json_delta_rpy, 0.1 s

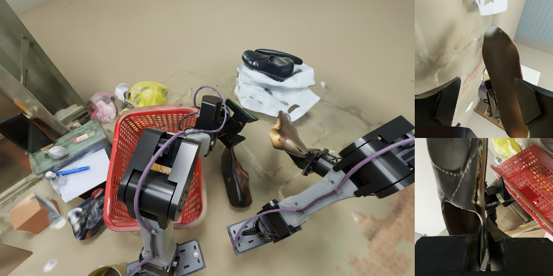R 184 -302 284, 89 36 -28, -44 53 -73, 5. L 303 -219 265, 27 -82 -50, 19 -47 86, 86. Camera -18 35 895, 46 -16 -88, -33 -95 0

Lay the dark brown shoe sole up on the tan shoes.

{"right": {"grip": 0.00}, "left": {"position": {"x": -3.5, "y": -1.1, "z": 7.0}, "rotation": {"roll": -3.0, "pitch": 4.1, "yaw": -4.2}, "grip": 1.00}}
